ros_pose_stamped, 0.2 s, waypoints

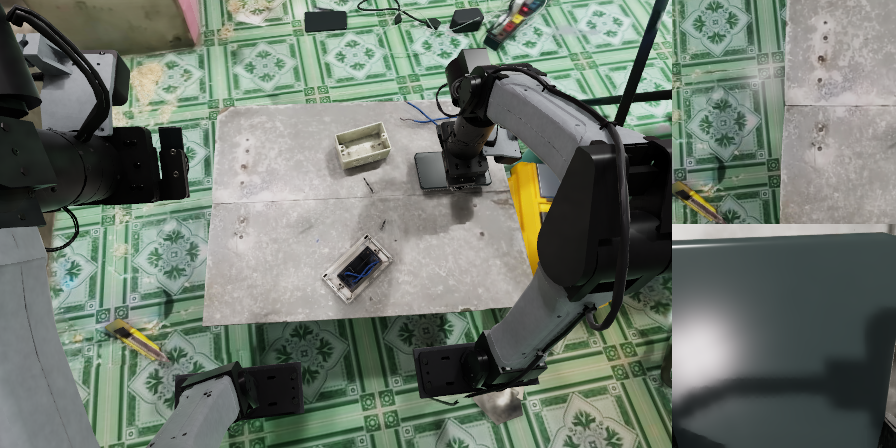R 367 -225 30, -1 -14 -99, -100 1 0, 79. L 277 249 298, 46 0 -89, -2 -100 -1, 98. Camera 79 64 668, 29 -7 -95, -10 -99 4
right_pose: {position: {x: 0.3671, y: -0.2253, z: 0.0299}, orientation: {x: 0.701, y: -0.709, z: 0.049, w: 0.053}}
right_gripper: {position: 0.0787}
left_pose: {position: {x: 0.2767, y: 0.2495, z: 0.2975}, orientation: {x: -0.971, y: 0.009, z: -0.239, w: 0.004}}
left_gripper: {position: 0.0982}

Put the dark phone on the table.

right_pose: {position: {x: 0.3677, y: -0.2193, z: 0.0259}, orientation: {x: 0.707, y: -0.704, z: 0.049, w: 0.048}}
right_gripper: {position: 0.0370}
left_pose: {position: {x: 0.2767, y: 0.2495, z: 0.2977}, orientation: {x: -0.971, y: 0.010, z: -0.239, w: 0.004}}
